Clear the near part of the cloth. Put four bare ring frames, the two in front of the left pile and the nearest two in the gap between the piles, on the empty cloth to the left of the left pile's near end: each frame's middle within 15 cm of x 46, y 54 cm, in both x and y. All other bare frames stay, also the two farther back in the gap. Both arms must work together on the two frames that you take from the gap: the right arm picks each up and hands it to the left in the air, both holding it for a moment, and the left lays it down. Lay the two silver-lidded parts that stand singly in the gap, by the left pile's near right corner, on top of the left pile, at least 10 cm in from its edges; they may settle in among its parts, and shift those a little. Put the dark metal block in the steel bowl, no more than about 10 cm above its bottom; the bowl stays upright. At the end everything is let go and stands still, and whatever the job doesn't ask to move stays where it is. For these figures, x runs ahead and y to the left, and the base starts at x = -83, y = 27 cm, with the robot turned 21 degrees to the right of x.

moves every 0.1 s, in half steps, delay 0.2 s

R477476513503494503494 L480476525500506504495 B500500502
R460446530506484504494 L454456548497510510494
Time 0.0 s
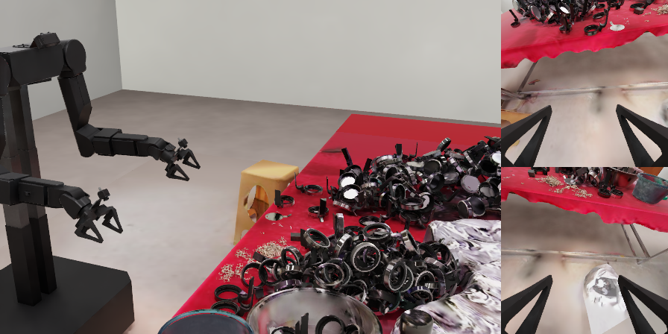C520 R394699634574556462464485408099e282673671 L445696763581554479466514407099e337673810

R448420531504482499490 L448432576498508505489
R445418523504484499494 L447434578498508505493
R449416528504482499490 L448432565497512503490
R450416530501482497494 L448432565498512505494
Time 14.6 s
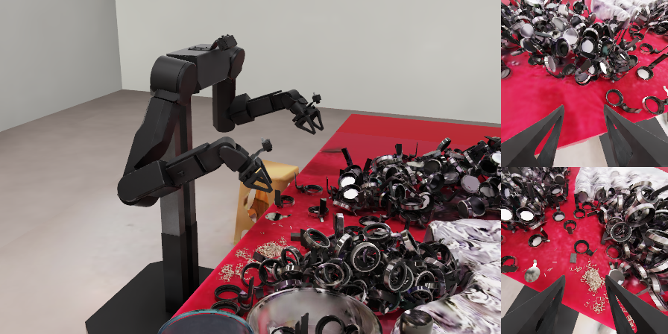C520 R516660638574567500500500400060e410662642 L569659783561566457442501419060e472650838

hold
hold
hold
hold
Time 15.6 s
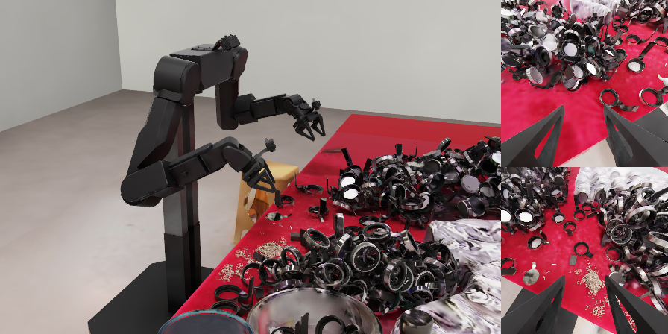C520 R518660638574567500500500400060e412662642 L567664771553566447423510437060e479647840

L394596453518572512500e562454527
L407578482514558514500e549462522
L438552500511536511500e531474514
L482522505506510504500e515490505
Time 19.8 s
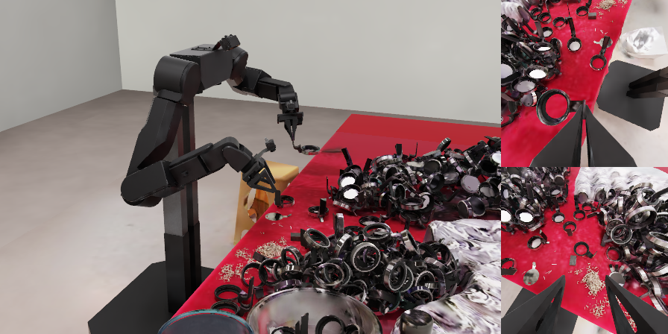C520 R518660638574567500500500400060e412662642 L541663768510577438401510496004e493614859

L496496495
L497498497
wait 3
L514502503500496500497e499504498
L553508516500482496497e500516494
L614516540501460487497e499534487
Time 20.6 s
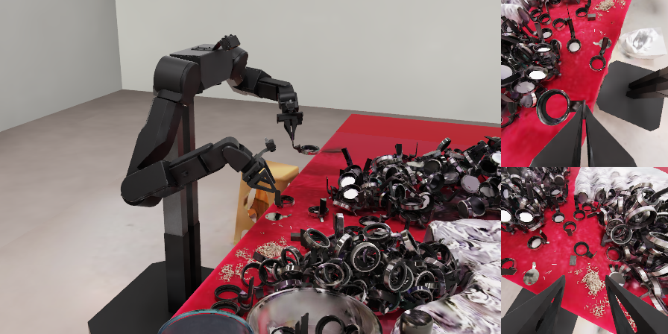C520 R518660638574567500500500400060e412662642 L541662767510577437401509496004e493615858

L663528572502442484497e500552478
L689532601502428484497e504564471
L704534629501416487497e513572463
L692540649498412490497e521576453
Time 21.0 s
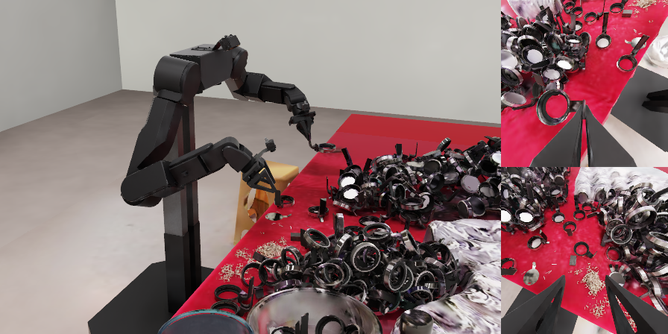C520 R518660638574567500500500400060e412662642 L563665775534575442407518468004e493622855

L674550662496412495497e529578446
L641564660492414501497e535574440
L611576650491418505497e539568435
L578586624490428512497e542558437
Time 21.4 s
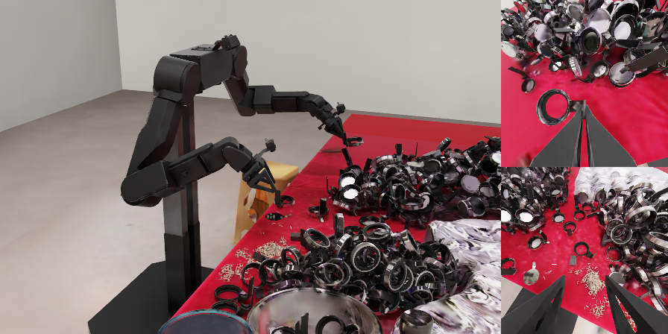C520 R518660638574567500500500400060e412662642 L600671802566569472443523421004e497637846

L554586597488438513497e543548439
L536578570490450512497e539536446
L519564549494464513497e532524460
L509542529497478510497e520514475
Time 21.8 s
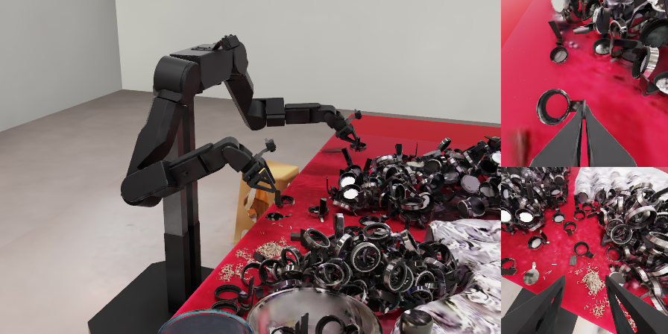C520 R518660638574567500500500400060e412662642 L616685824570572500485514402004e504648834

L505518518500490504497e509506490
L501506513
L501502513
L502502510
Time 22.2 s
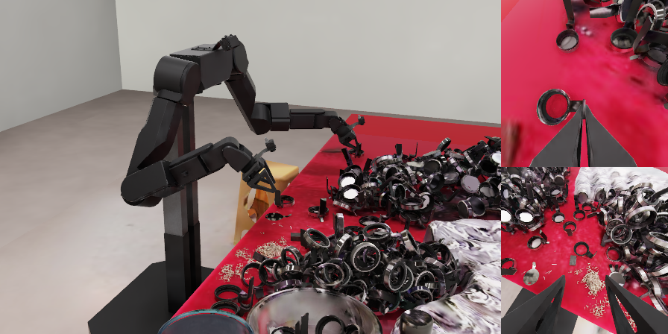C520 R518660638574567500500500400060e412662642 L617692828566575506497511401004e508651830

L502502510
L502502510
L500500506
L500500504
hold
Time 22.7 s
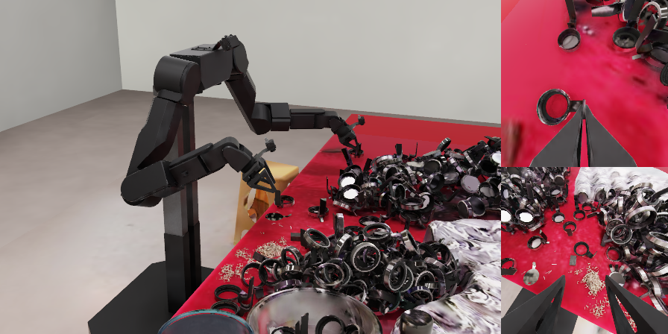C520 R518660638574567500500500400060e412662642 L617692829565575507498511401004e508651829

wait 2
L501510502
L501520502
L500526500
L498526494
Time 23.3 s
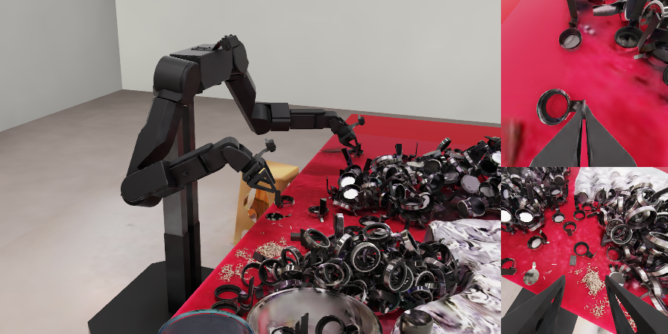C520 R518660638574567500500500400060e412662642 L618693830565575508499512401004e508651829

L497520493
L498516490
L499508492500502500529
L499506492500502500529
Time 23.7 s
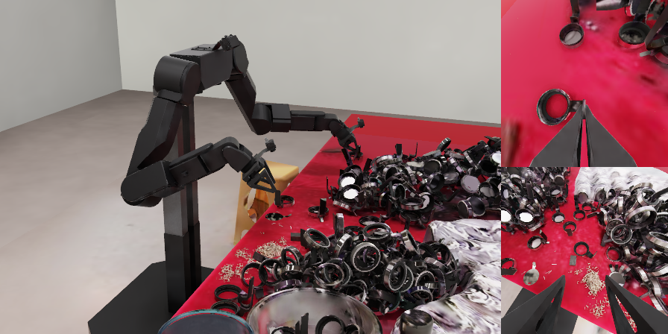C520 R518660638574567500500500400060e412662642 L618696831565575508500512401004e508651829

L499506492500502500522
L499506492500502500505
L499506492
L498504494
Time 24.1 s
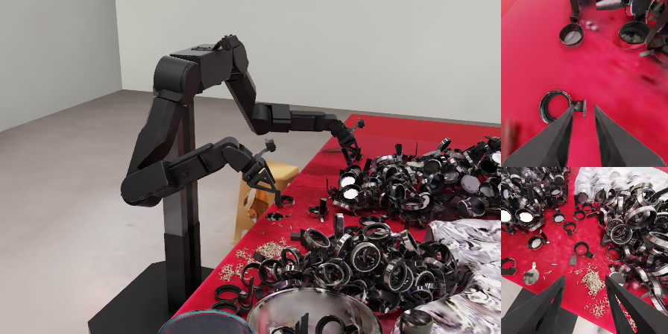C520 R518660638574567500500500400060e412662642 L618696831566575508499512401031e508651829

hold
L486476497
L471454496
L461428483499502496529
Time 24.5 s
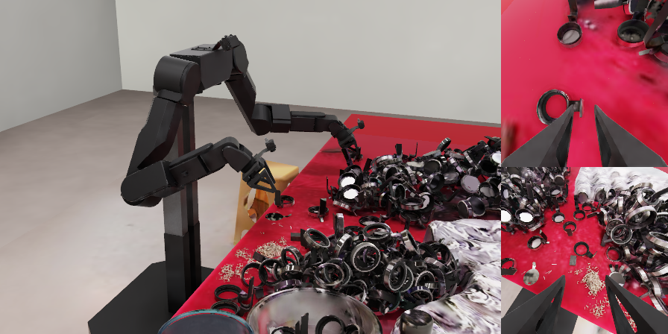C520 R518660638574567500500500400060e412662642 L617696830565576508499512401031e508651829

L455420472499500496529
L458418458500502494540
L460424447497504493540
L474456465498502494530
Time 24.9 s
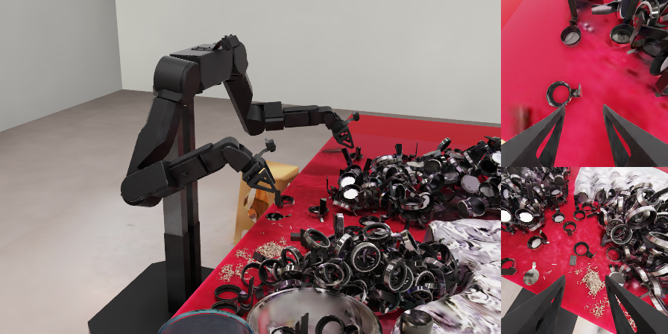C520 R518660638574567500500500400060e412662642 L609685826564577509499513401063e501652831

L491480487499502496512
L496496501
L496500506
L498500505
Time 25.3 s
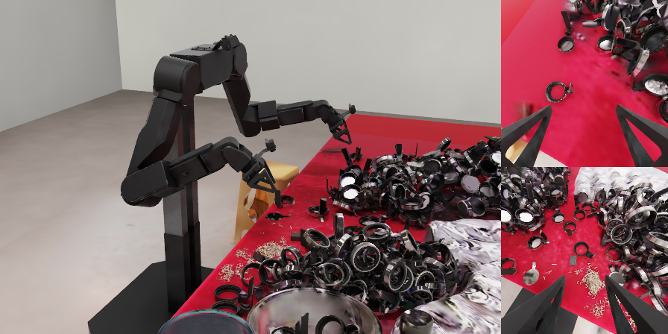C520 R518660638574567500500500400060e412662642 L605678820566575508498512401099e497654831

L496500506
L497500503
L497502503
hold
hold
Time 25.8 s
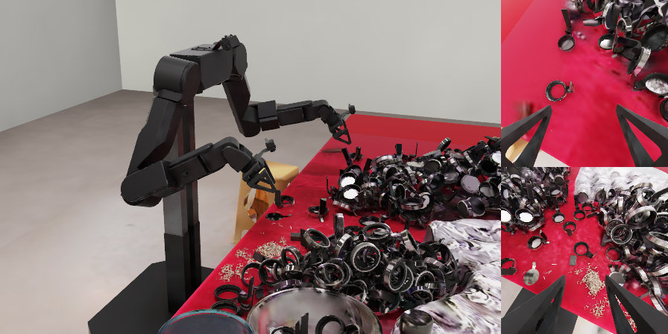C520 R518660638574567500500500400060e412662642 L605678821565575508498512401099e497654831

hold
L493506475504510499500e492502501
L467524410509534496500e474504506
L418550321516568496500e450502511
L349570241512596498500e430504512
L384548322503562501500e452506503
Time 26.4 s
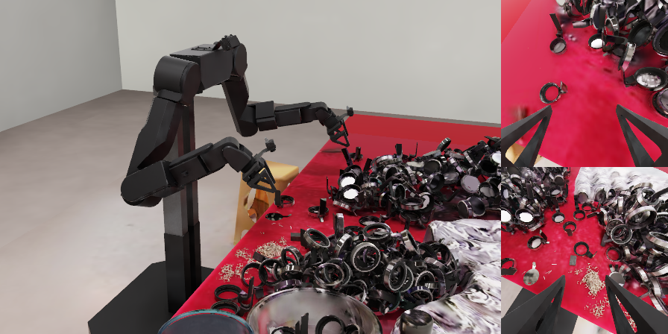C520 R518660638574567500500500400060e412662642 L601680810568574500483516403099e494654832

L340532309493568503500e448502503
L282506269480588497500e439496509
L313506326484566502500e450494509
L304490359478554509500e446496506
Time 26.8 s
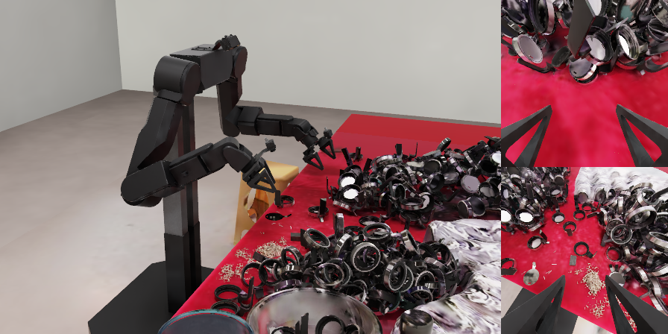C520 R518660638574567500500500400060e412662642 L572690768559573465435516425099e483654833

L318456369470554501500e458496503
L324456388474548506500e461494504
L417482457491520504500e480496503
L495488487
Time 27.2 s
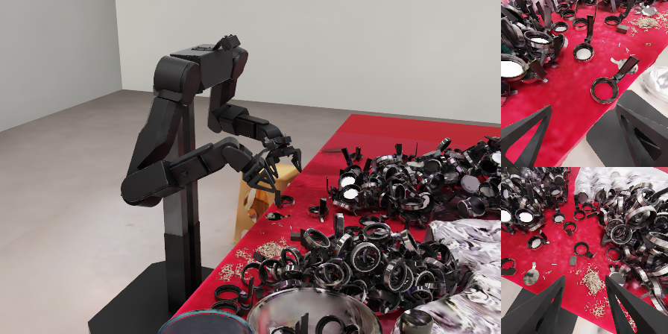C520 R518660638574567500500500400060e412662642 L531688738533566433410502457099e473653835

L509494495
L509494495
L509494495
L507494495
L505496496
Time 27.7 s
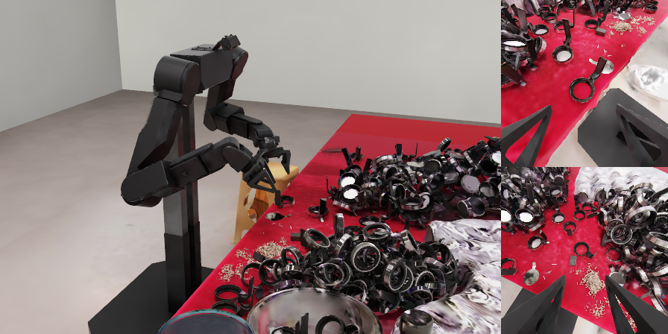C520 R518660638574567500500500400060e412662642 L525687736528565429408499462099e470652836

hold
hold
hold
hold
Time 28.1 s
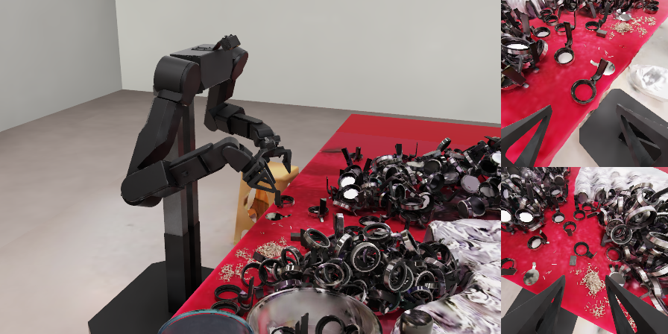C520 R518660638574567500500500400060e412662642 L526687735529564429407501462099e471652835

hold
L506520487
L510538477
L511556472
L508564476502500506500
L508564476504500505496
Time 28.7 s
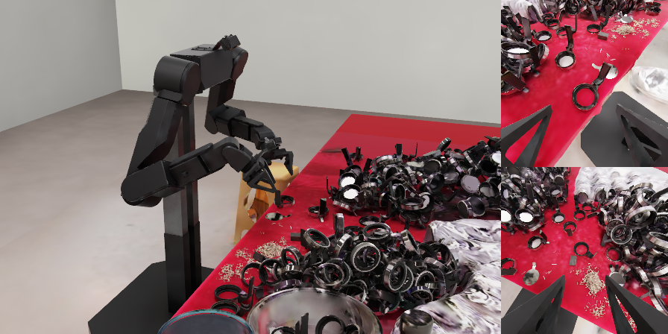C520 R518660638574567500500500400060e412662642 L528689732531562428408502462099e471655832

L510562475
L508562476
L507564478
L502554482502500506500
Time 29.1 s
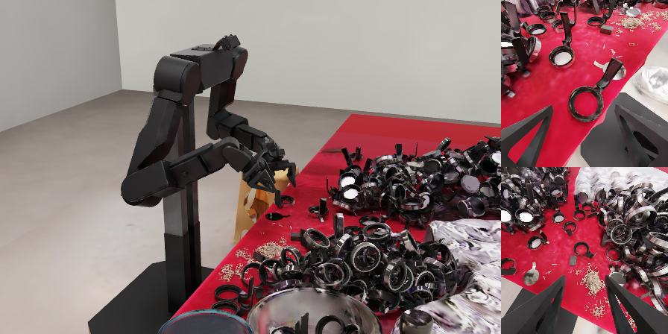C520 R518660638574567500500500400060e412662642 L531698726531563429408502461095e474660826

L499544487
L497532497
L496524500
L496516501503502503460
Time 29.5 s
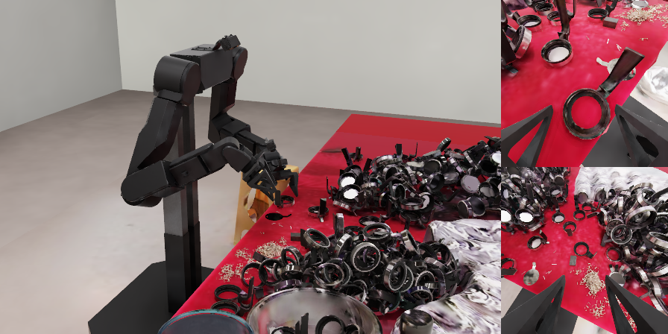C520 R518660638574567500500500400060e412662642 L532705722531563429408501461095e475663821

L496512500503502503460
L496510501501500502460
L494510502501500502460
L493512503503500503460
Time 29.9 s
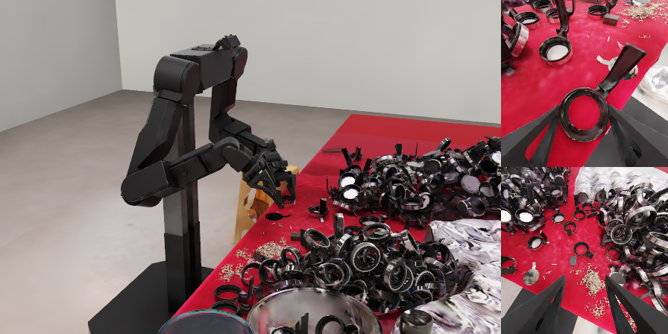C520 R518660638574567500500500400060e412662642 L533706722531563429408502462072e476663821

L493512503503500503460
L497484508
L501458513
L526430533
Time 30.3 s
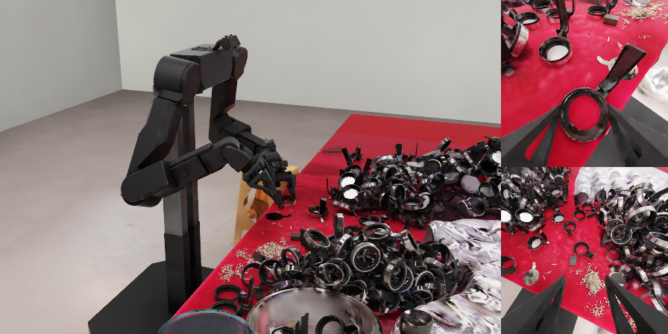C520 R518660638574567500500500400060e412662642 L532706722530564429408502462072e476663821

L545412551496500495490
L560416573502500493490
L557416570
L557412566499500492490
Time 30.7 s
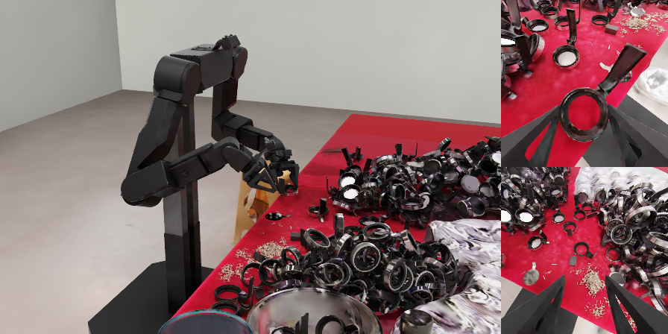C520 R518660638574567500500500400060e412662642 L536696728528565429408498461072e479660826

L559410565499500492490
L557412566500502494490
L560414567502502493490
L560414567502500493490
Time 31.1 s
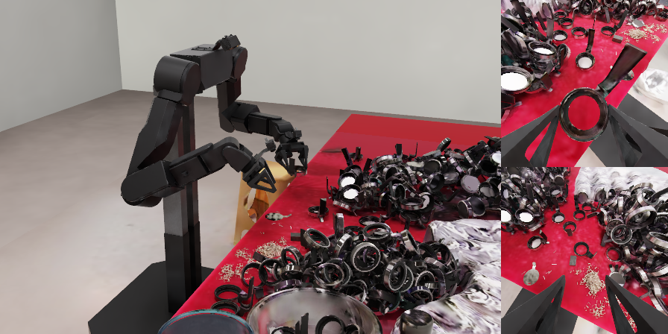C520 R518660638574567500500500400060e412662642 L546681741528565429408497461072e485650837

L557414566502500493490
L555416565502500493490
L556416566502500493490
L558420568
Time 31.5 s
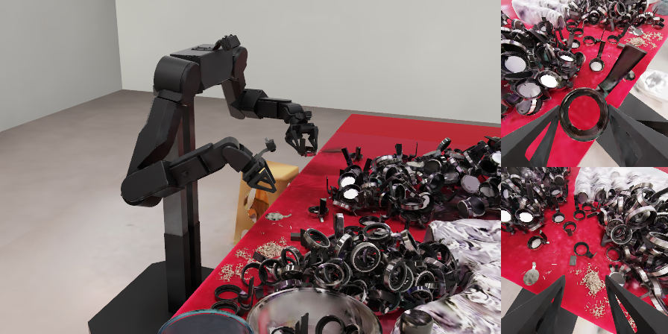C520 R518660638574567500500500400060e412662642 L556666754528564429408498461072e492636847

L560426571
L538456548
L519486523
hold
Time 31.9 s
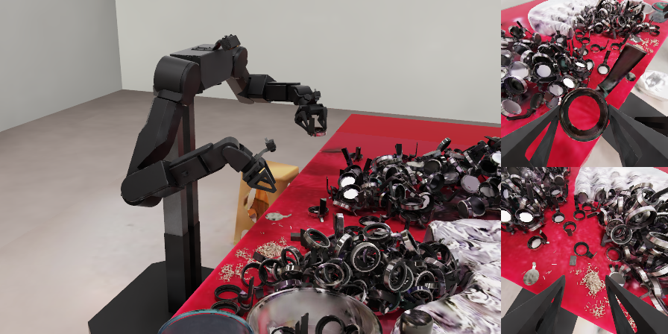C520 R518660638574567500500500400060e412662642 L566651766530563429408501462072e497623854

hold
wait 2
L516508509498492501490e497508497
L566526537495470498490e491536487
L623554579492440495490e483572468
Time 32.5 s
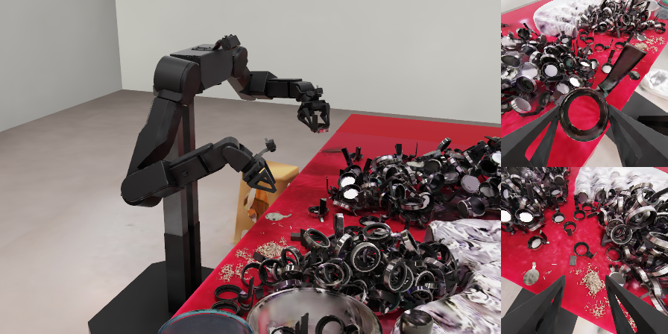C520 R518660638574567500500500400060e412662642 L568650768531564430408502461072e497621855

L658584621489414494490e477604447
L654614651490402495490e479616429
L619646658491404504490e482618415
L572672648495412510490e485608405
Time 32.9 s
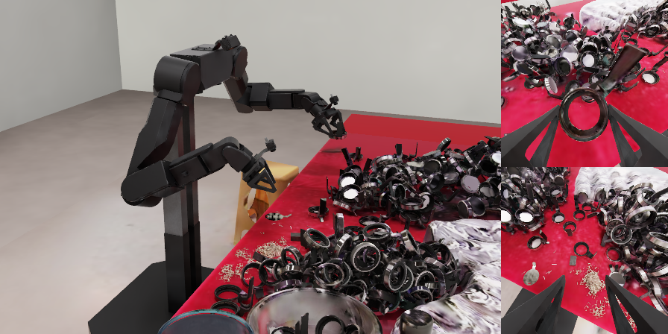C520 R518660638574567500500500400060e412662642 L591663785562559449435504424072e494635848

L533670618498424511490e490592407
L502644577499444513490e494568423
L496590540499466509490e500540451
L503530518501486502490e505514479
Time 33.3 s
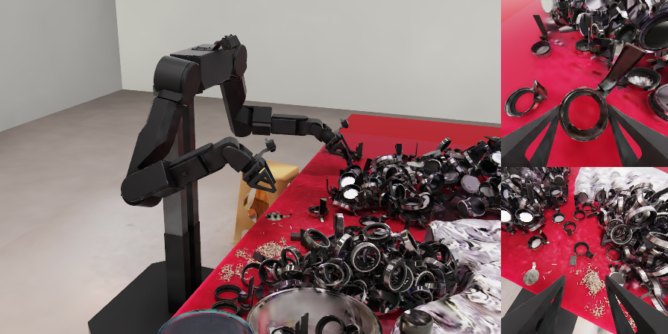C520 R518660638574567500500500400060e412662642 L604695812578562491487501401072e491655831

L511494506
L514482509
L514482508
L512484508
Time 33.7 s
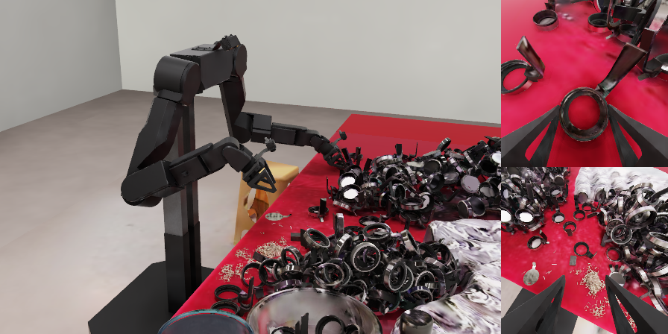C520 R518660638574567500500500400060e412662642 L602705814576565498497499400072e490660825

L512482508
L509486507
L507490506
L503494503
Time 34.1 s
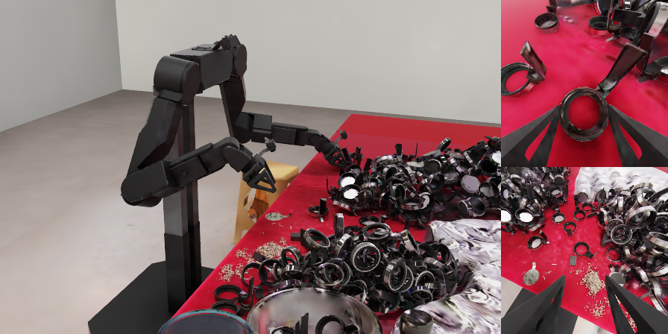C520 R518660638574567500500500400060e412662642 L603704814576565498498500400072e490660825

L503496501
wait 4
L501510497
L500520500
L497530499
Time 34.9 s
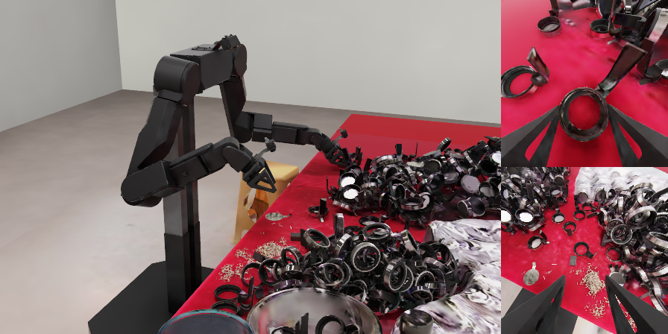C520 R518660638574567500500500400060e412662642 L604703815577564499498501400072e491659825

L492538501
L490534497
L493526494
L495520493497500503523
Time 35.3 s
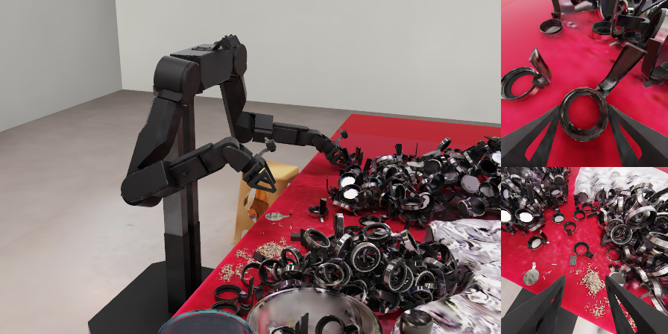C520 R518660638574567500500500400060e412662642 L605705816578562499498501400072e491659825

L495518493499500503523
L492518495499500503520
L492518495
L490518495
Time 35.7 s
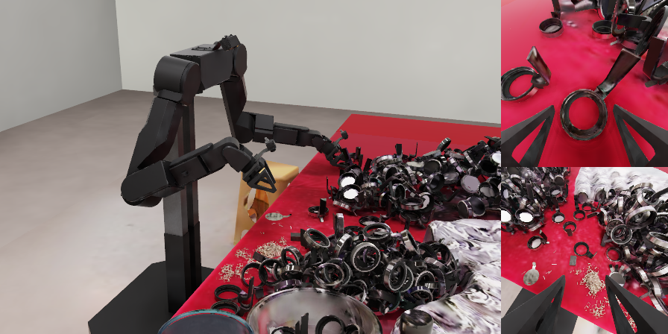C520 R518660638574567500500500400060e412662642 L605705816578562499498501400091e492659825

L493516498
L493512498
L478486498
L463460497
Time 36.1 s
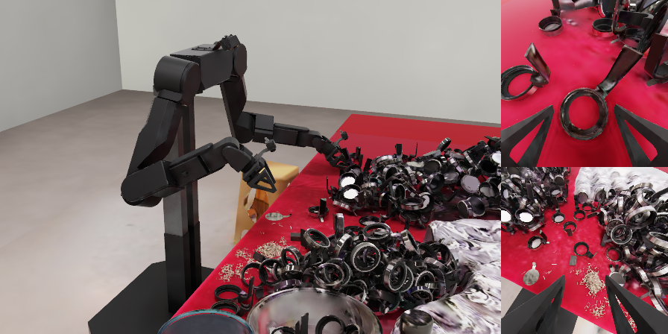C520 R518660638574567500500500400060e412662642 L605706816578563499498501400093e491659825

L463422488
L471400481
L488374468497502493489
L493366466497502493489
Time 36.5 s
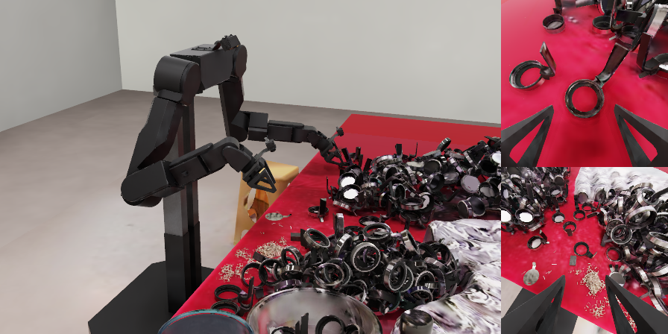C520 R518660638574567500500500400060e412662642 L598699816575566501499502400093e486659827

L495364465499504492487
L493368466499504492494
L497362471498504490489
L497362471498502490492
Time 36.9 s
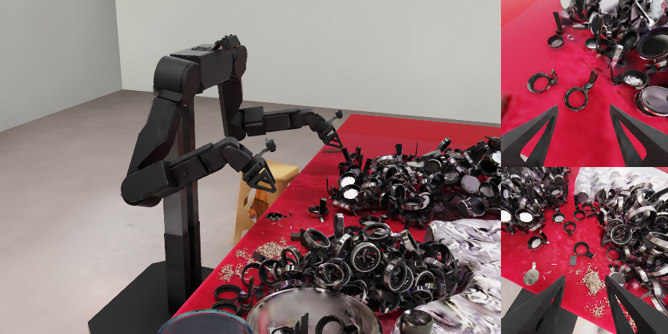C520 R518660638574567500500500400060e412662642 L594679810574567500499501400077e484658828

L500358468500502489489
L500356466502504489493
L501404480502504489500
L505452492502502489500
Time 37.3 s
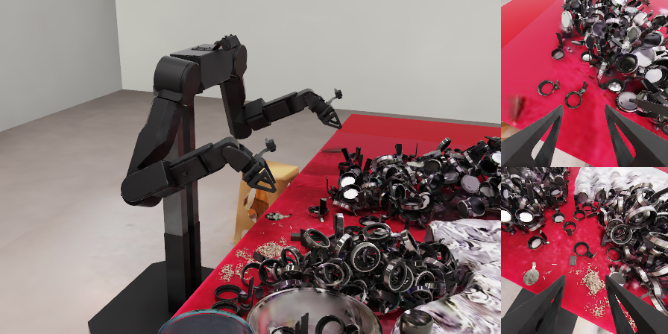C520 R518660638574567500500500400060e412662642 L592656805574567499499499400062e489656830

L497494499
hold
hold
L499498503
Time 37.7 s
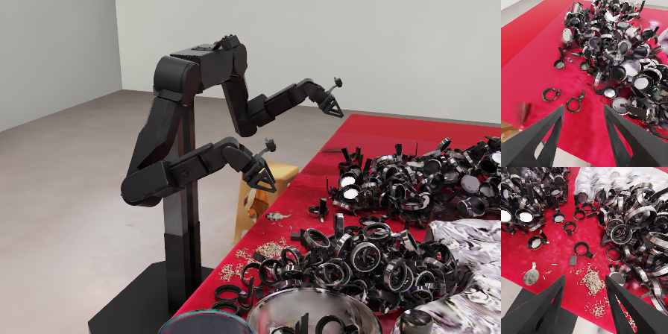C520 R518660638574567500500500400060e412662642 L593647803577563499498501400060e494654831

hold
L500504489501504502500e502500499
L507518457500516504500e512506491
L514534409498530505500e526514477
L516550359497544508500e539520461
L511560316495556508500e550526446
L497560287495564508500e560526438
